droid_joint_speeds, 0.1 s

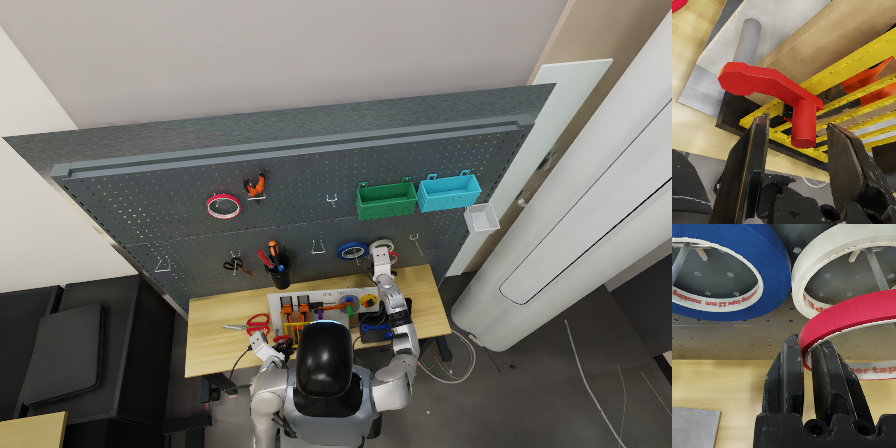R joints -47 -24 10 16 37 46 -8, 448 -133 237, 84 16 -51, 18 -98 0, 6. L joints 25 8 10 -29 -49 43 9, 197 161 102, 72 -14 -67, 30 -81 50, 34. Camera -149 -17 1328, 57 2 -82, 4 -100 0

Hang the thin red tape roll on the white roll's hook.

[-0.01, 0.00, 0.00, -0.01, 0.01, 0.02, -0.01, 1.00, -0.01, 0.00, 0.00, 0.00, 0.00, 0.01, 0.01, 0.59]
